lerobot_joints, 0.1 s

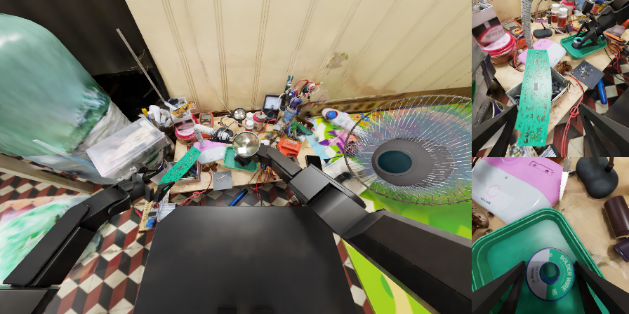R joints -26 8 43 -56 -18 21 31, 585 8 25, 39 52 -76, 80 -61 -1, 65. L joints -25 -40 6 100 31 -33 -19, 407 309 149, 66 -48 -57, -59 -81 0, 85. Torso joints 327. Base. Camera 217 23 646, 50 0 -87, 0 -100 0
{"right_j1.pos": -26.3, "right_j2.pos": 8.0, "right_j3.pos": 43.0, "right_j4.pos": -56.3, "right_j5.pos": -17.8, "right_j6.pos": 21.4, "right_j7.pos": 31.2, "right_grip.pos": 65, "left_j1.pos": -24.7, "left_j2.pos": -40.5, "left_j3.pos": 5.8, "left_j4.pos": 100.4, "left_j5.pos": 31.4, "left_j6.pos": -32.7, "left_j7.pos": -19.1, "left_grip.pos": 85, "t1.pos": 327.3, "forward.pos": 0.0, "left.pos": 0.0, "turn_left.pos": 0.0}

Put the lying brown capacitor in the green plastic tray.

{"right_j1.pos": -26.3, "right_j2.pos": 8.2, "right_j3.pos": 43.0, "right_j4.pos": -58.0, "right_j5.pos": -17.8, "right_j6.pos": 21.8, "right_j7.pos": 30.4, "right_grip.pos": 67, "left_j1.pos": -24.7, "left_j2.pos": -40.5, "left_j3.pos": 5.8, "left_j4.pos": 100.4, "left_j5.pos": 31.4, "left_j6.pos": -32.7, "left_j7.pos": -19.1, "left_grip.pos": 86, "t1.pos": 327.3, "forward.pos": 0.0, "left.pos": 0.0, "turn_left.pos": 0.0}
